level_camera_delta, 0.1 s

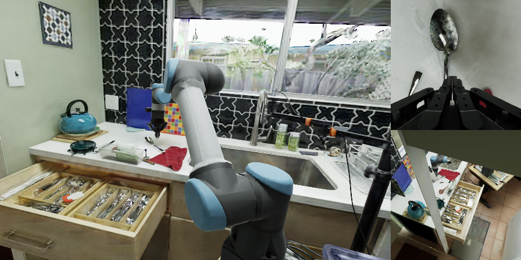R -205 376 1154, -1 100 -1, 80 1 61, 1. Camera 703, 2 27 96, 100 -7 0

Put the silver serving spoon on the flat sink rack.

R498502497500501500528
